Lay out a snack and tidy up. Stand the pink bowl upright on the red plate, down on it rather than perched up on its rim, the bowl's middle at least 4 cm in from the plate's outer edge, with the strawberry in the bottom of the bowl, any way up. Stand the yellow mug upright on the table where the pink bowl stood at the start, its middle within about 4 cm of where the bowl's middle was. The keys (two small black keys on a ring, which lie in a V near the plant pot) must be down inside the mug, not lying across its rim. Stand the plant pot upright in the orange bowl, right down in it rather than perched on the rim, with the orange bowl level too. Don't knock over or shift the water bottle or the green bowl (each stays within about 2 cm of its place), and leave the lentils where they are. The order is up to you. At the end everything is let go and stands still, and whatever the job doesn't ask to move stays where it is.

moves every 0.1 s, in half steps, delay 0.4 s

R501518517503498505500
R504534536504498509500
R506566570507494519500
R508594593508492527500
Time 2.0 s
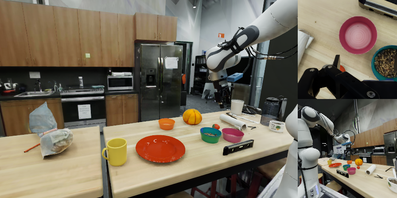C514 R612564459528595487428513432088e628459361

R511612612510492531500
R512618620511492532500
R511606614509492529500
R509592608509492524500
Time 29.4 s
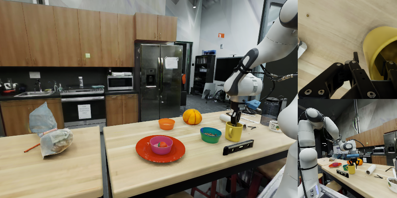C514 R632598463500600499431500427033e628461372

R500494500
R500496500
hold
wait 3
R501470497
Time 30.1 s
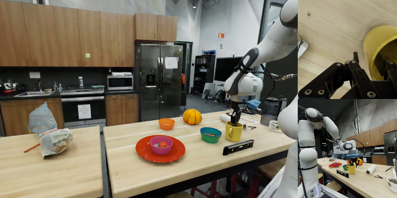C514 R632597464500600500431500427033e628461370

R501440497
R518392500503518501507
R537354503508538503507
R590374504514556502516
R635408505516566501510
R668470505513566500515
R678518507509562500507
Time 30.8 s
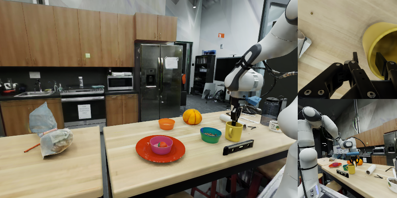C514 R633587465498600501427499432041e630460365

R678546518509560500513
R675560528511558499508
R674566537511556499514
R678568540511556499508
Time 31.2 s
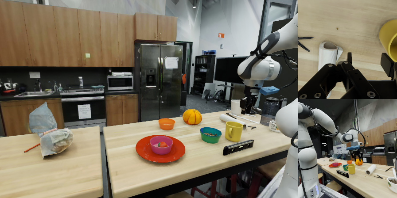C514 R651575466497599510411501454055e634459356

R683568542508554498513
R688568542508552498507
R676564541507546497511
R662560539505542497505
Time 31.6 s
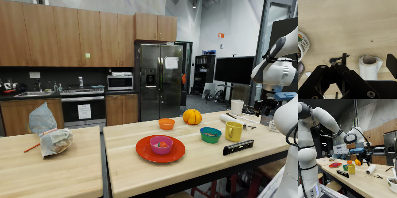C514 R679582468498598518401500486074e636461365

R626552534503532496507
R598542529502524495500
R560532525500514496500
R534522520500506496500
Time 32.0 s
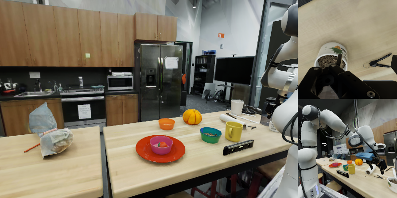C514 R703589471501597524401498512085e638464380

R518516516
R512514512
R511512508
R511514506
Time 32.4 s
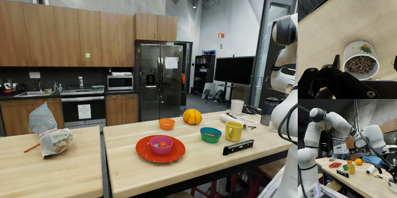C514 R714592473504597525402498522088e640468389

R511512504
R508510503
R504506503
hold
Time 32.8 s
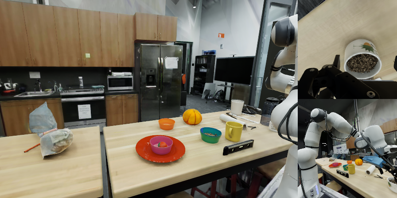C514 R714593474504597525402499522088e640469390

hold
hold
hold
hold
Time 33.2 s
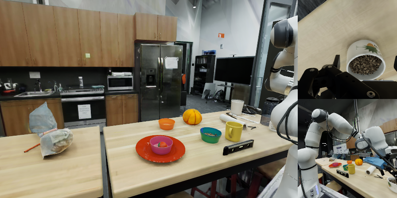C514 R715594475505597525402500522088e641470392

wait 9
R497526504
R497552508
R500568518
R504578527
R512560541
R519538555
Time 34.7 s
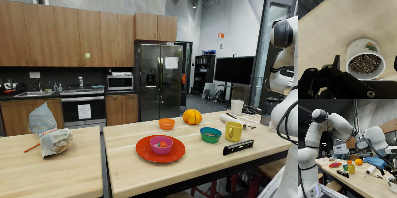C514 R715595475505596526402499522088e641471393

R524520561
R522510560
R516512543
R509514529
